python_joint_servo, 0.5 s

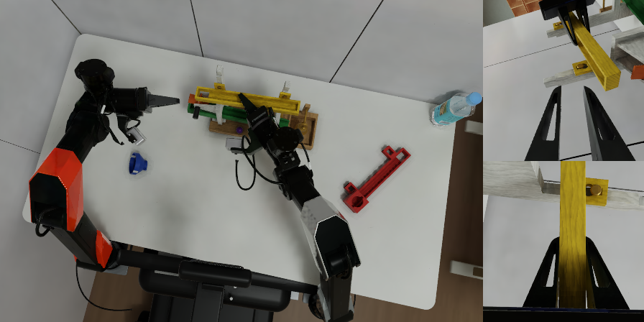R joints 36 120 -80 -39 11 -98, 467 19 199, 69 72 -7, -1 11 99, 19. L joints -2 108 -82 -4 -76 129, 414 177 240, 24 -97 -11, 21 16 -96, 21. Camera 163 -35 1047, 17 3 -98, 21 -98 1
right.servo_j([0.630, 2.094, -1.397, -0.687, 0.198, -1.708])
right.gripper.move(0.019)
left.servo_j([-0.027, 1.885, -1.430, -0.077, -1.327, 2.253])
left.gripper.move(0.021)

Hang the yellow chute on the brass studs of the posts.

right.servo_j([0.629, 2.093, -1.432, -0.652, 0.194, -1.713])
right.gripper.move(0.000)
left.gripper.move(0.022)
